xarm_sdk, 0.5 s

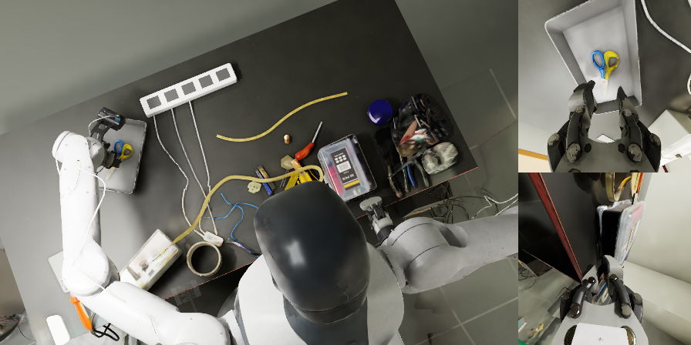R 173 -277 25, 87 -1 -48, 48 -1 87, 0. L 552 327 78, 13 -15 -98, -74 -67 0, 35. Camera 48 104 1800, 18 -7 -98, -39 -92 0
right.set_servo_cartesian([173.4, -276.9, 25.4, 119.0, -0.1, 89.1])
right.set_gripper_position(0)
left.set_servo_cartesian([551.9, 327.1, 77.9, -180.0, -11.3, -48.1])
left.set_gripper_position(243)

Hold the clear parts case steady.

right.set_servo_cartesian([174.8, -276.2, 25.7, 118.8, -0.2, 88.9])
left.set_servo_cartesian([552.8, 328.1, 81.9, -179.8, -11.5, -48.0])
left.set_gripper_position(246)
